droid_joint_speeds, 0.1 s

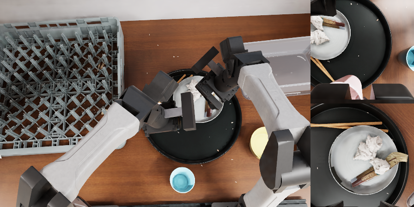R joints 7 106 85 -58 -13 -37, 347 -187 112, 14 25 -96, 72 -69 -7, 65. L joints -40 95 82 -61 14 48, 250 21 163, 5 -37 -93, -100 -1 -5, 4. Camera 37 17 902, 36 1 -93, -3 -100 -2

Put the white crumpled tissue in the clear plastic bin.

[0.11, 0.27, 0.39, -0.11, 0.07, 0.04, 0.12, 0.00, 0.00, 0.00, 0.00, 0.00, 0.00, 1.00]
